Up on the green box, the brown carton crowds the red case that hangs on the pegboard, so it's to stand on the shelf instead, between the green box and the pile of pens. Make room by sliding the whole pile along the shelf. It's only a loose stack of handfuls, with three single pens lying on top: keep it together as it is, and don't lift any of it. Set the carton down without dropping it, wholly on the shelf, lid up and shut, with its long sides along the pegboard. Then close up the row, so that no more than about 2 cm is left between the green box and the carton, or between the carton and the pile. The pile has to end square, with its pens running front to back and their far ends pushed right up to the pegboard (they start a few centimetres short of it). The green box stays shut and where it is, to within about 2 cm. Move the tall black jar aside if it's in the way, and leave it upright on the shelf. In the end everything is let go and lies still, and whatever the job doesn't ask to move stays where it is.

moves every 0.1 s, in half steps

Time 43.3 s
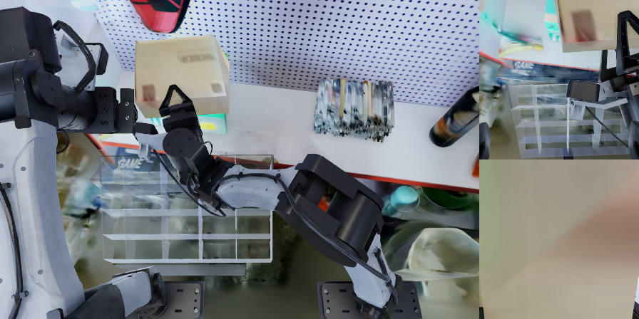C565 R467649357475502597498400502072 L439620327503587550600499496095

R498504500
R498504500
R498504500
R498504500
R498504500
R498504500
R498504500
R498504500
R528502496498502500490
R558498493498506500490
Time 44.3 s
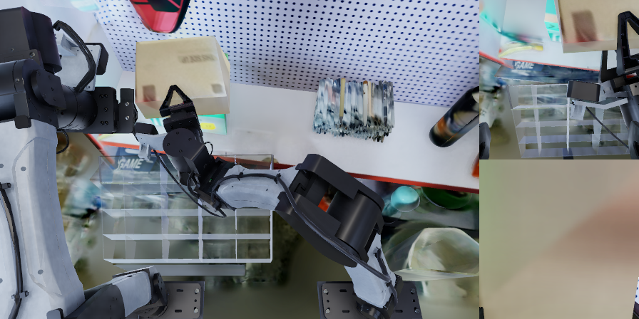C565 R467649357475502597499400502072 L439620327503587550600499496095

R583496487496510502490
R570490492498510504490
R576488497498512506490
R582492497496514504490
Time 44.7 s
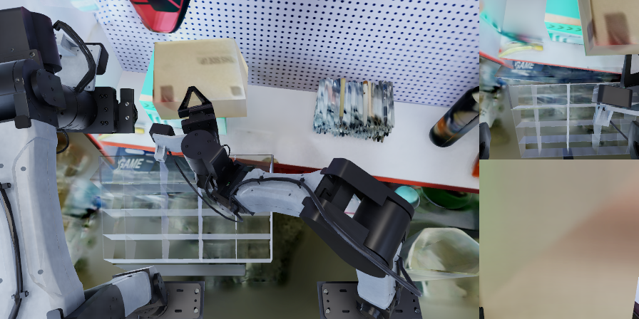C565 R479648354479504598500400504072 L439620327503587550600499496095

R596500490494516502490
R574502496496512502490
R576504497492514502490
R580510497490512501490
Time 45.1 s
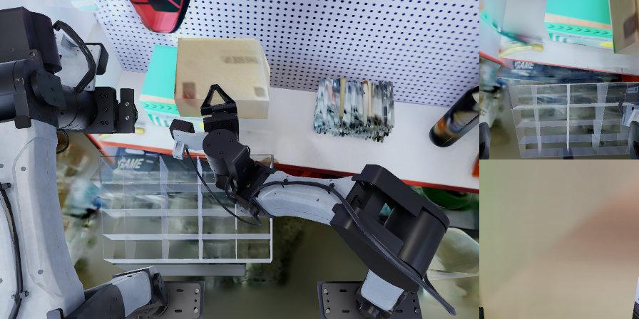C565 R490645353484505599503400506072 L439620327503587550600499496095

R592514492486514499490
R600514494482514499490
R596516496480512499490
R586522495478510499490
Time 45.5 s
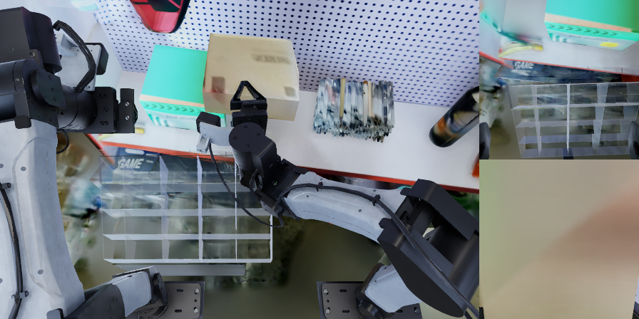C565 R505642352491510599507401510072 L439620327503587550600499496095

R558532497482506497490
R542548501472504496490
R534560506466502496490
R533560508464500496490
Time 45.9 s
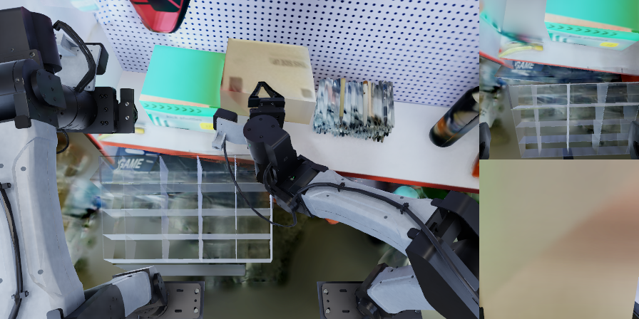C565 R512644352493518598508402519072 L439620327503587550600499496095

R529542510472502498490
R513526513476502501490
R501516514480500503490
R495514516482500505490
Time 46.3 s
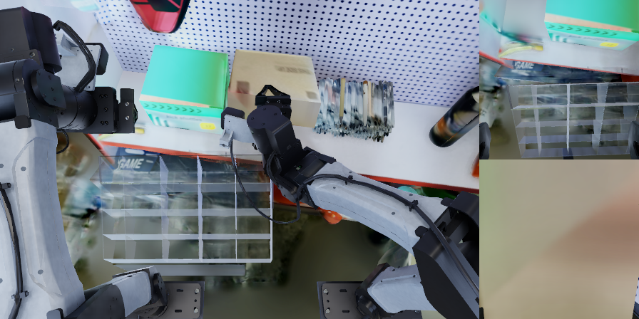C565 R515649353494531595508406532072 L439620327503587550600499496095

R499520518482502503490
R501530518480502499490
R501538518478502497490
R501540516480502497490
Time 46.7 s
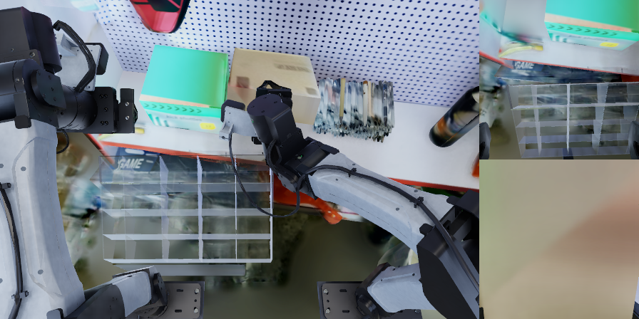C565 R515648355492537592512408538072 L439620327503587550600499496095

R501540512484502495490
R500534508488502495490
R500528508492504494490
R501522512494504494490
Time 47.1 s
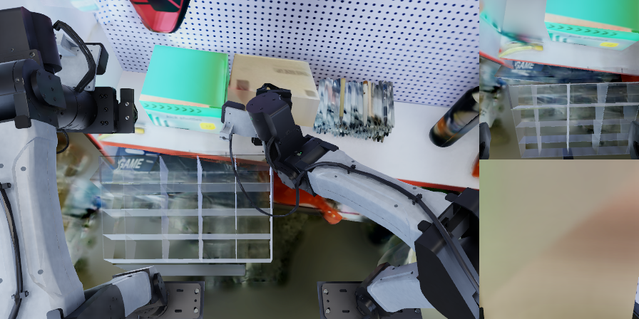C565 R515650355492541591512410542072 L439620327503587550600499496095

R501520512496504494490
R503516510498504494490
R506512504
R508504504
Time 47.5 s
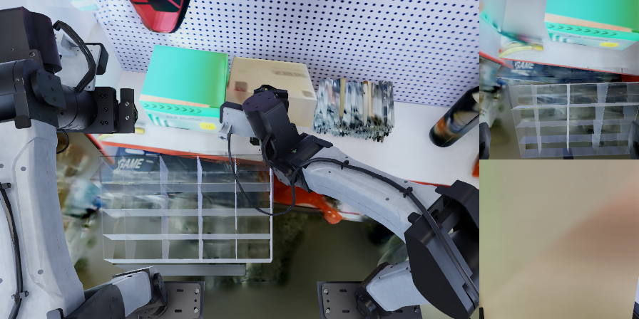C565 R514652356493543590511411544072 L439620327503587550600499496095

R506498504
R506498504
R504498502
hold
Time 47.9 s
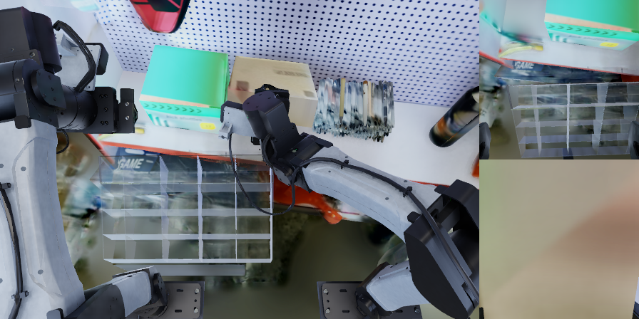C565 R515652356494543590511411544072 L439620327503587550600499496095

hold
hold
hold
hold
R499522510496498502490
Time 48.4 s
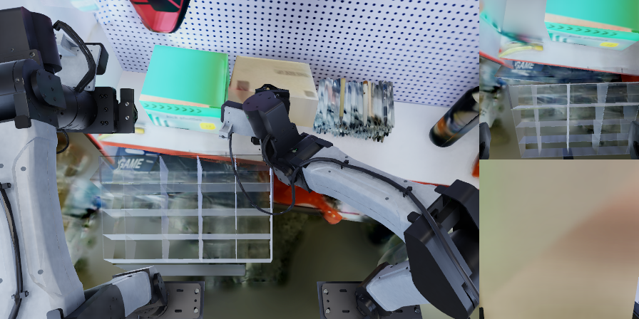C565 R515652356495543590511411543072 L439620327503587550600499496095

R499546520494496504490
R500568526490496505490
R498580526488494505490
R493578520488492507490
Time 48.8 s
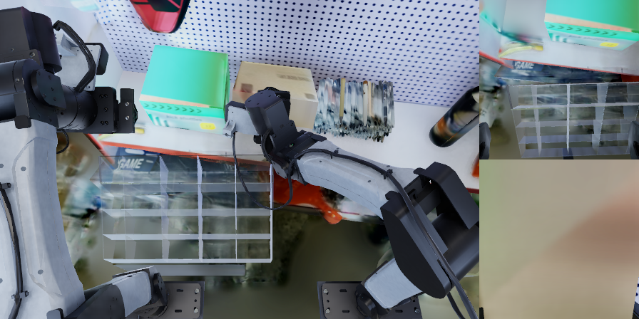C565 R517660361497547588511412547072 L439620327503587550600499496095

R491574517488490507490
R493562512490490507490
R492556506490492507490
R496554498486492505514
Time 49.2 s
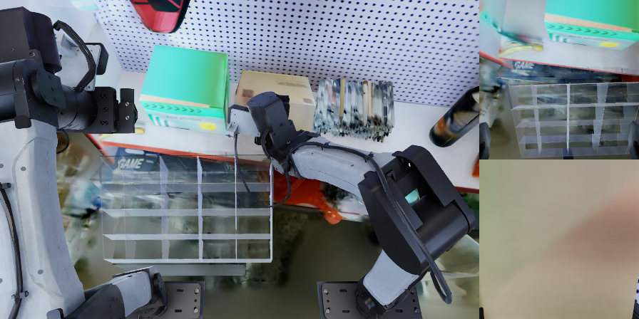C565 R518671364497552585511415552073 L439620327503587550600499496095

R497556490482492503508
R499558486480492501524
R501576478472490498516
R502594474464490498510
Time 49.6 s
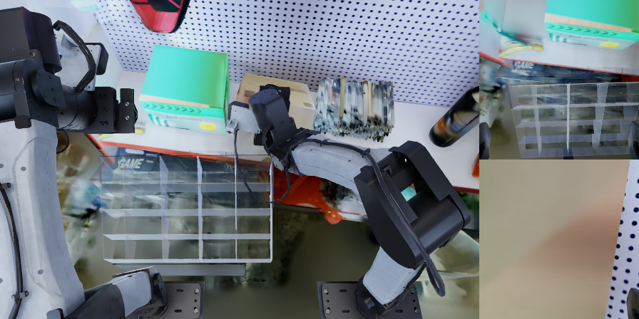C565 R518671367495551586513415551097 L439620327503587550600499496095

R504602474460492498500
R505600478464494498500
R505600476468494498500
R506598474474494498500
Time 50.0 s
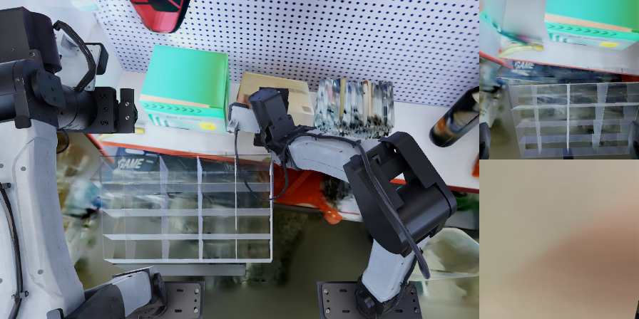C565 R518678369495556583513418556098 L439620327503587550600499496095

R507592476482494497500
R507584478486494497500
R508584473488492497500
R514584469484492493500
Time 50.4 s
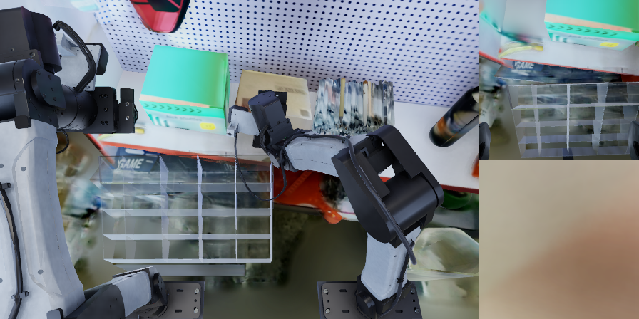C565 R517682370494554584513417555098 L439620327503587550600499496095

R516580467480494493500
R515574455474494494500
R512572439468494494500
R514576427460494494500
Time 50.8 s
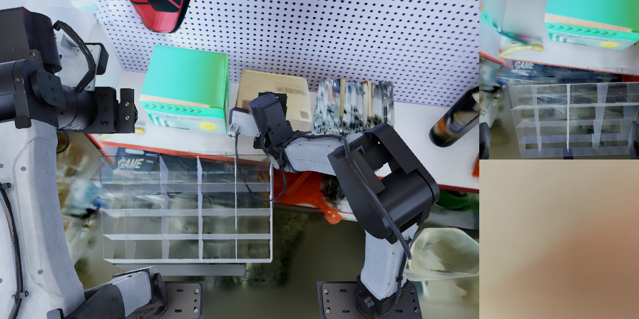C565 R518684371495555584512417555098 L439620327503587550600499496095

R515582417450494495500
R515586409444494495500
R514586405438494496500
R516580403430496498500
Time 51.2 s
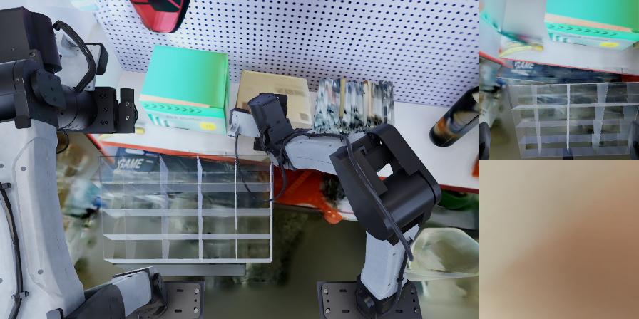C565 R518684370495559580513421560098 L439620327503587550600499496095

R516576401422496499500
R516568397416494501500
R515562391412494501500
R513536385422494501500
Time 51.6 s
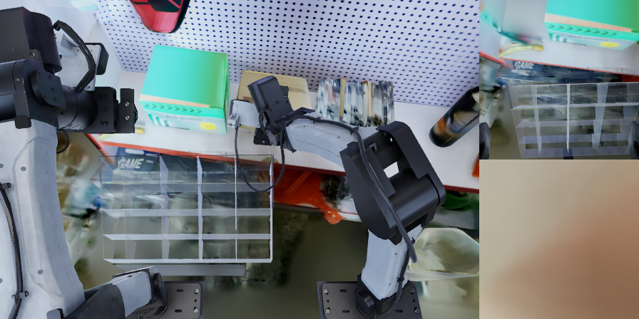C565 R518681370495571570516431571099 L439620327503587550600499496095

R511510381432494500500
R520476369446494497500
R530444364460496496500
R536418370474494498500
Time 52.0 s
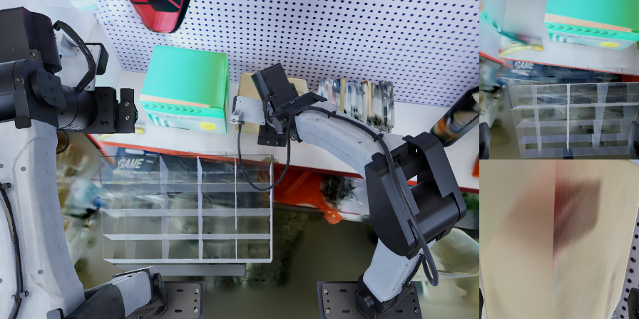C565 R520673364494579562516440578098 L439620327503587550600499496095

R542416373482494495500
R563442374481494491500
R577470373481494487500
R591490378481492487500
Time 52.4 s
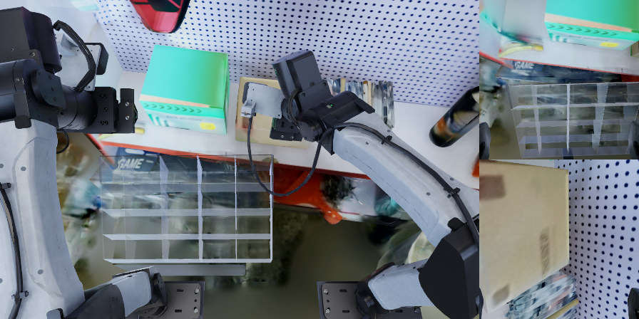C565 R526645353490568573519429568098 L439620327503587550600499496095

R599496386485492487500
R606494395489494491500
R600494400490494493500
R561528418480490493500
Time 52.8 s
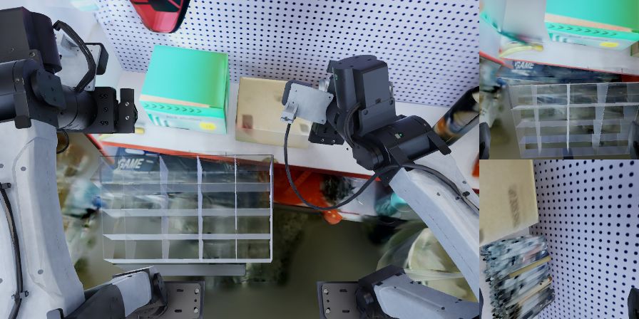C565 R544628344494555583521419555098 L439620327503587550600499496095

R522564437469486492500
R493598448459484492500
R485608453457484493500
R487604453458486495500
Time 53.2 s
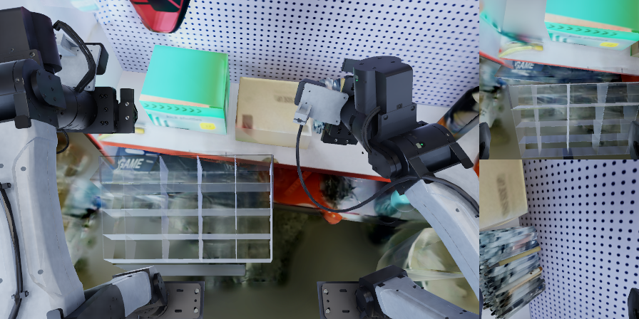C565 R547626343495554584520418554098 L439620327503587550600499496095

R487602455460486496500
R487588457464488496500
R492562464472492498500
R494534474482496499500
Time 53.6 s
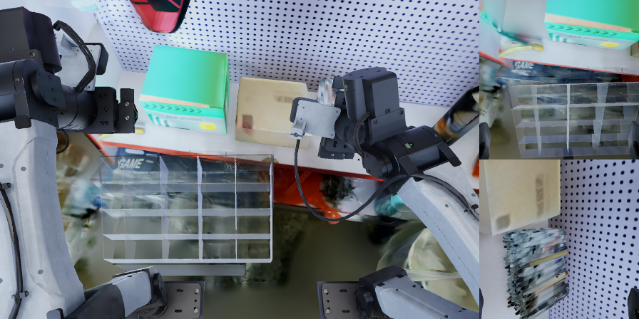C565 R545636339492564576516425565098 L439620327503587550600499496095

R499520482488498499500
R501512490494500498500
R502506496
hold
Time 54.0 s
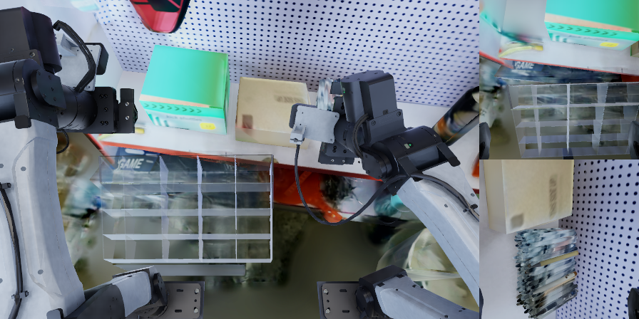C565 R545638338491567573514428568098 L439620327503587550600499496095

hold
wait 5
R524508503503510514495
R544518503506520528495
R562522504508528540492
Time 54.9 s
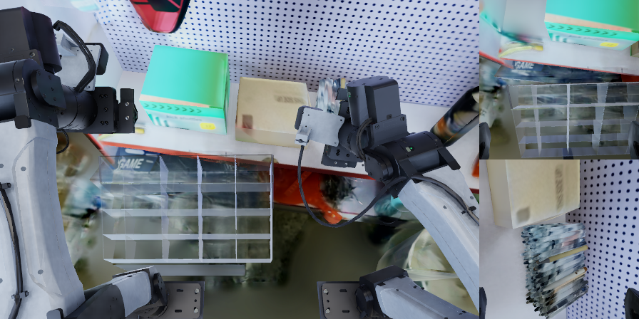C565 R550643337493569572523431568093 L439620327503587550600499496095

R560508506515528547495
R551498513519526551492
R545498515521524553495
R545500515521524553492
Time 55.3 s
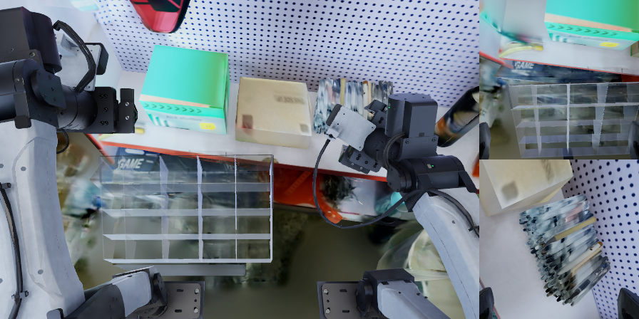C565 R561648336494566575547435560084 L439620327503587550600499496095

R545500515521524553495
R545496517523524551492
R545494517523524551495
R547492517525522551492
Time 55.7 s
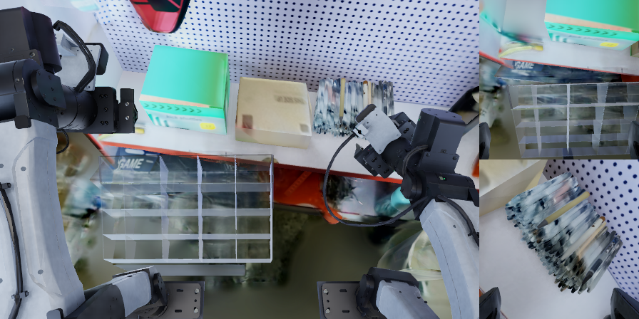C565 R572655335493560580573449545074 L439620327503587550600499496095

R549492517525522551495
R551494517525522549492
R549498519523522549495
R551498519523524547492
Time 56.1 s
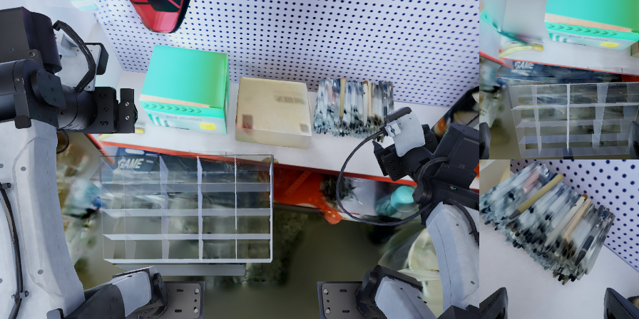C565 R582661335494554584590466527065 L439620327503587550600499496095

R553498519523524547494
R557498519523524547492
R559500520523524547495
R562506528523524545492
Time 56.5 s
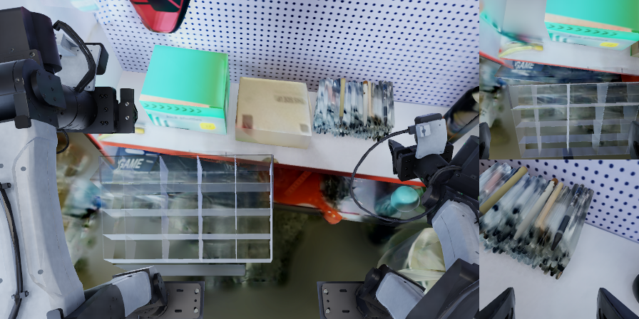C565 R591667336497549587599489509055 L439620327503587550600499496095

R562512536523522543494
R544498531522514531500
R537500542521508523500
R533504552521504517500
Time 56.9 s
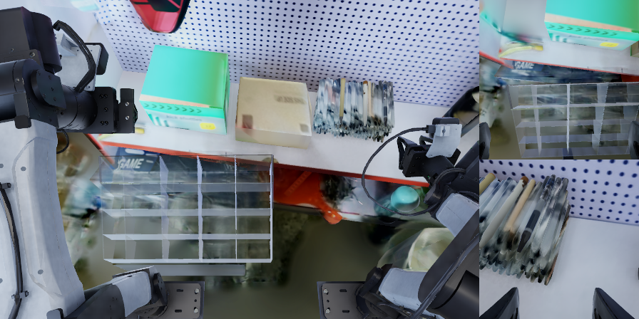C565 R598674340498546589600507499051 L439620327503587550600499496095

R540522564519504517500
R535502552519504509500
R532486562522498499500
R527482575524494493500
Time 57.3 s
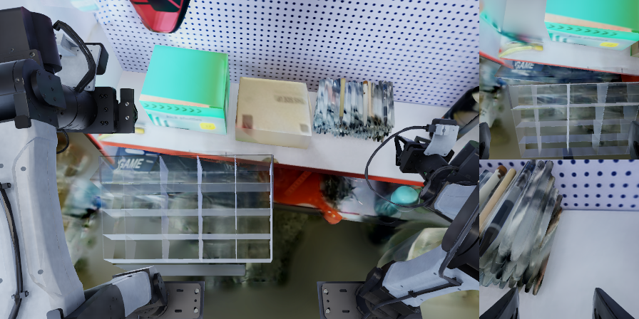C565 R601682346497545589599516496051 L439620327503587550600499496095

R525506587520490493500
R514504563514490495500
R512502561514490493500
R512494563516492493500
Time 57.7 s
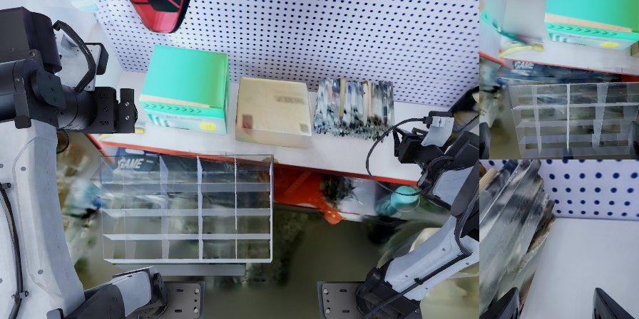C565 R604688355494543590599516498051 L439620327503587550600499496095

R512502569514492493500
R507504558512492495500
R511498547510494493500
R513492543510496493500
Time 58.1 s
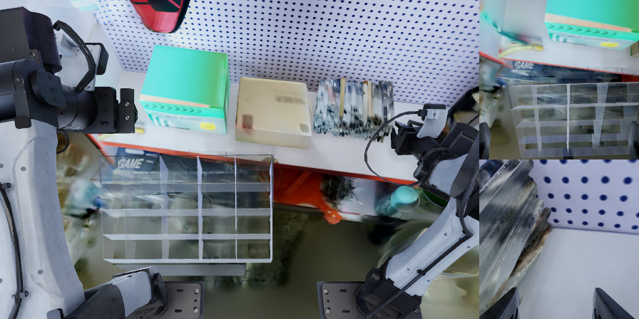C565 R604691362492542590599516502051 L439620327503587550600499496095

R511490541510498493500
R510492535510498495500
R510494531508500496500
R514494529508500496500
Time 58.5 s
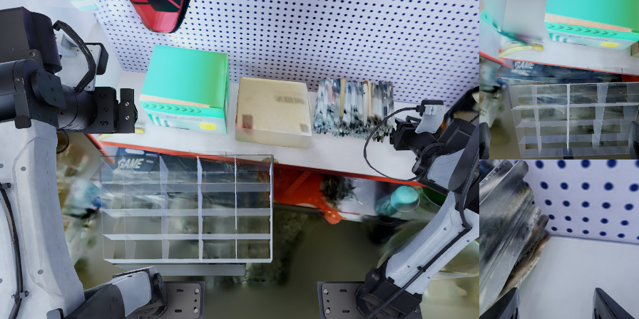C565 R605693366491541591599516503051 L439620327503587550600499496095

R512492531508500494500
R512492531508500494500
R512490525508500494500
R511488519506500496500
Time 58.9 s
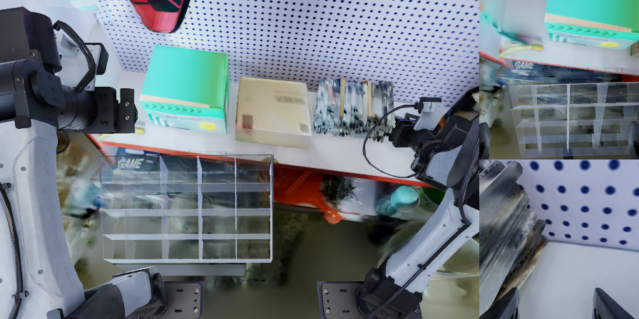C565 R605694368491541591599516503051 L439620327503587550600499496095

R511488515506500496500
R511486513506500496500
R509488513506500496500
R509490511506500496500
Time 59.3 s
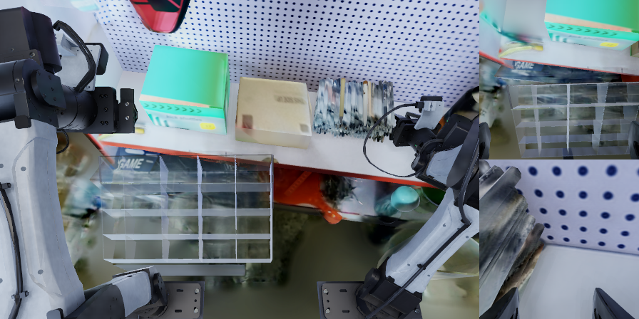C565 R605693369491540591599515503051 L439620327503587550600499496095

R509490510506500496500
R506494506
R504496504
R502498502
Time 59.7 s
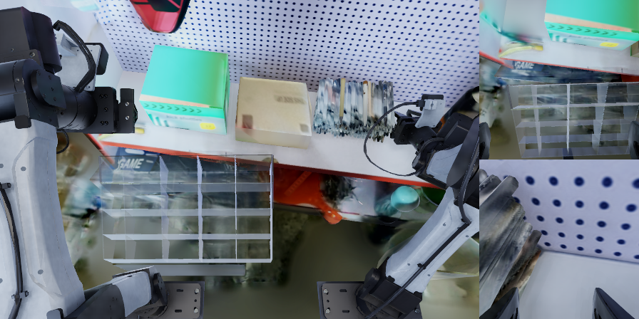C565 R606692370492539592599514503051 L439620327503587550600499496095

R502498502
hold
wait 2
R498512498492500502500
R496524498486500503500
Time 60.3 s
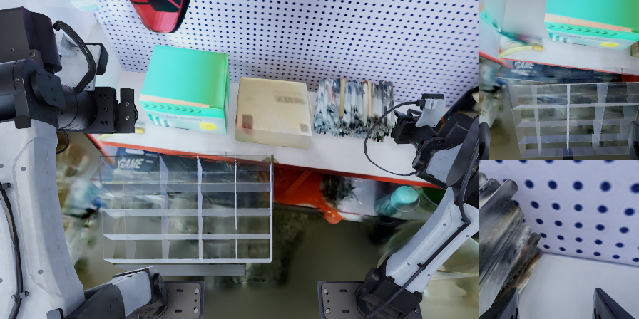C565 R606692371492538592599514503051 L439620327503587550600499496095

R490534497480500505500
R482542493476500507500
R467544490476498507500
R459542488481496509500
